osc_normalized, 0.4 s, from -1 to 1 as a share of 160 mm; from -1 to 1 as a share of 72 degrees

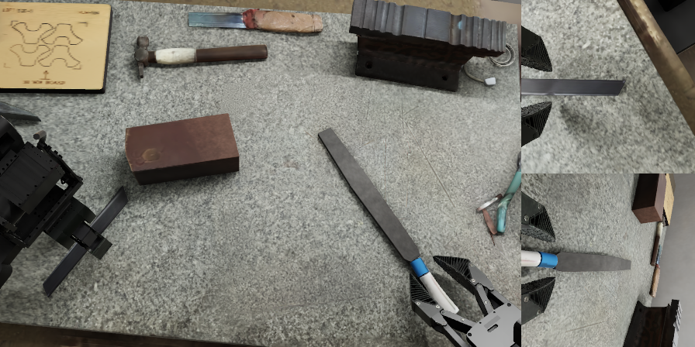R 304 -261 25, 70 54 -47, 61 -80 0, 44. L 316 246 18, 0 -1 -100, 52 86 -1, 38. Camera 143 1 855, 33 -1 -94, 7 -100 3

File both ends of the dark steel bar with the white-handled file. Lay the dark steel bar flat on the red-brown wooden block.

[0.004, -0.003, -0.067, 0.000, 0.000, 0.000, 0.10, 0.001, -0.001, -0.026, 0.002, -0.001, -0.001, 0.23]
